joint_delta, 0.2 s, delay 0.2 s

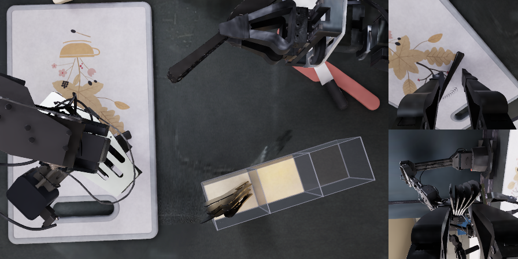R joints -2 -8 61 6 -52 88, 29 -50 221, 12 99 0, -1 0 -100, 18. L joints -15 12 25 2 53 119, -84 112 44, 0 -2 -100, -68 -73 1, 25. Camera -116 -2 709, 7 -2 -100, 0 -100 2

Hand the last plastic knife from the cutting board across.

R500500500500500500482 L498502502499501505501
